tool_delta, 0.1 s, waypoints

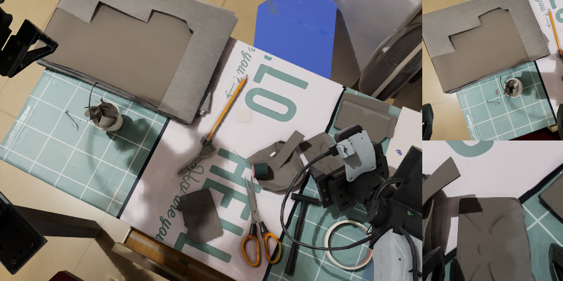R 224 800 150, -31 74 59, 88 0 47, 84. L -239 508 276, 34 87 34, 72 -1 -70, 98. Camera 826, 0 97 23, 100 0 0

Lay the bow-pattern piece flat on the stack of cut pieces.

R500499503501501500501
